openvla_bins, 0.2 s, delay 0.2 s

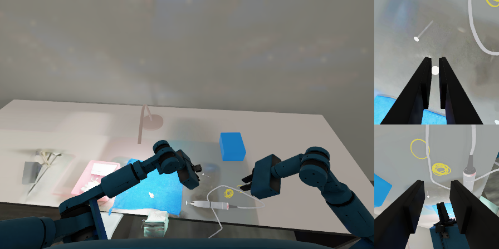R 232 240 713, -43 51 75, -39 64 -66, 29. L 41 246 809, 43 56 71, 28 66 -70, 8. Base. Camera 770, -1 -73 -69

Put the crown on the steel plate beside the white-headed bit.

128 128 128 128 128 128 104 128 130 130 128 128 128 15 128 128 128
